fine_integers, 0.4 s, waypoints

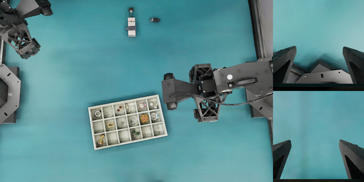R -36 -191 91, -1 1 -100, 100 5 -1, 63. L 139 314 109, -1 1 -100, -81 -59 0, 63. Camera -152 -8 794, 20 0 -98, -2 -100 0
-3623,-19050,9084,-21579,-22640,-60,6283,13893,31372,10885,-27945,14283,184,6342

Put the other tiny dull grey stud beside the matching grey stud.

-2276,-22552,8341,-22098,-22574,327,6335,13910,31416,10859,-27938,14280,259,6346
